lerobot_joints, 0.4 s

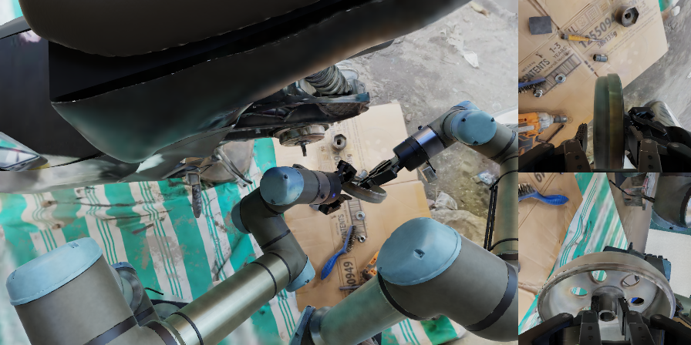R joints 63 -57 85 -54 -69 -91, 457 -240 294, -59 70 -40, -41 17 90, 23. L joints 37 -75 118 -173 -105 57, 440 -196 331, 19 -64 -74, 86 -25 44, 47. Camera 270 24 1219, 20 2 -98, 11 -99 0
{"right_j1.pos": 63.4, "right_j2.pos": -57.0, "right_j3.pos": 85.0, "right_j4.pos": -54.2, "right_j5.pos": -68.7, "right_j6.pos": -91.3, "right_grip.pos": 26, "left_j1.pos": 37.2, "left_j2.pos": -75.1, "left_j3.pos": 117.9, "left_j4.pos": -172.9, "left_j5.pos": -104.6, "left_j6.pos": 57.3, "left_grip.pos": 53}

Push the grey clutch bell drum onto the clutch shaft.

{"right_j1.pos": 63.4, "right_j2.pos": -57.0, "right_j3.pos": 85.0, "right_j4.pos": -54.2, "right_j5.pos": -68.8, "right_j6.pos": -91.3, "right_grip.pos": 0, "left_j1.pos": 37.2, "left_j2.pos": -75.1, "left_j3.pos": 117.9, "left_j4.pos": -173.0, "left_j5.pos": -104.6, "left_j6.pos": 57.3, "left_grip.pos": 0}
